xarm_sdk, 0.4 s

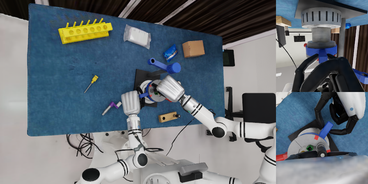R 411 53 191, -8 11 -99, 62 78 4, 17, tips -9 100 114, -28 115 144, -26 72 85, -38 80 64, -56 81 57. L 385 92 117, 32 -92 -22, 94 33 1, 17, tips 21 98 107, 47 120 135, 41 79 83, 54 82 67, 68 86 54. Camera 345 507 967, 6 -42 -91, -1 -91 42
right.set_servo_cartesian([410.7, 53.4, 191.2, 177.9, -7.3, 141.6])
right.set_gripper_position(149)
right.move_thumb(-9.2, 99.5, 113.8)
right.move_index(-28.3, 114.8, 143.8)
right.move_middle(-25.8, 71.6, 85.4)
right.move_ring(-37.6, 79.9, 64.4)
right.move_little(-55.7, 81.0, 57.0)
left.set_servo_cartesian([384.7, 91.5, 117.0, 177.9, 77.4, 107.2])
left.set_gripper_position(147)
left.move_thumb(21.0, 98.1, 106.6)
left.move_index(47.5, 120.2, 135.3)
left.move_middle(40.6, 79.3, 83.0)
left.move_ring(53.7, 82.0, 66.9)
left.move_little(68.0, 85.6, 54.2)

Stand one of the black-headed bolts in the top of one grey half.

right.set_servo_cartesian([409.1, 52.8, 189.8, 178.3, -7.7, 141.6])
right.set_gripper_position(263)
right.move_thumb(-10.1, 98.1, 116.7)
right.move_index(-28.4, 117.2, 144.6)
left.set_servo_cartesian([384.7, 91.4, 117.2, 177.9, 77.4, 107.2])
left.set_gripper_position(0)
left.move_thumb(21.1, 97.9, 106.9)
left.move_index(47.5, 120.1, 135.3)
